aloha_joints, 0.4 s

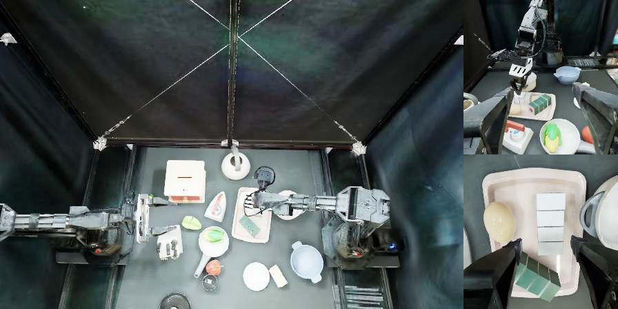R joints -14 10 21 -17 58 94, 136 -118 79, 25 -4 -97, -15 -99 0, 53. L joints 7 -53 74 5 -22 -4, 32 179 277, 8 -100 0, -100 -8 -1, 68. Camera -216 9 1257, 43 -1 -90, 1 -100 2
[0.126, -0.918, 1.299, 0.085, -0.387, -0.063, 1.00, -0.250, 0.175, 0.370, -0.297, 1.009, 1.642, 0.78]

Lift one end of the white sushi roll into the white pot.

[0.126, -0.918, 1.299, 0.085, -0.387, -0.063, 1.00, -0.262, 0.197, 0.402, -0.310, 0.962, 1.659, 0.77]
